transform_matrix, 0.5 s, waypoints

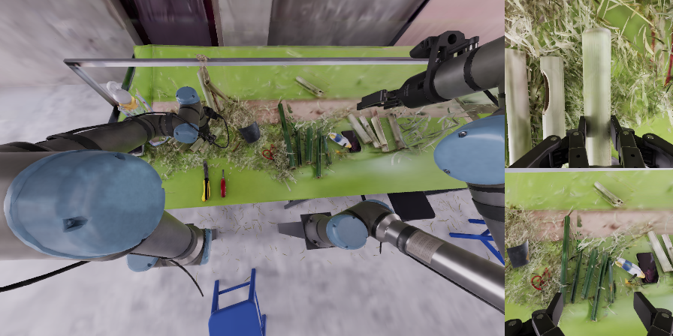R 373 -410 430, 50 -1 -87, 0 -100 1, 88. L 504 198 72, 3 -2 -100, -53 -85 0, 32. Camera 48 15 760, 38 -7 -92, -8 -100 4
right matrix: 0.866 -0.003 0.499 0.373 0.001 -1.000 -0.008 -0.410 0.499 0.008 -0.866 0.430; gripper: 0.088
left matrix: 0.846 -0.532 0.030 0.504 -0.531 -0.847 -0.020 0.198 0.036 0.001 -0.999 0.072; gripper: 0.032

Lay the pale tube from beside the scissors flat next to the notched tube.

left matrix: 0.847 -0.531 0.031 0.505 -0.531 -0.847 -0.020 0.202 0.037 0.001 -0.999 0.026; gripper: 0.000
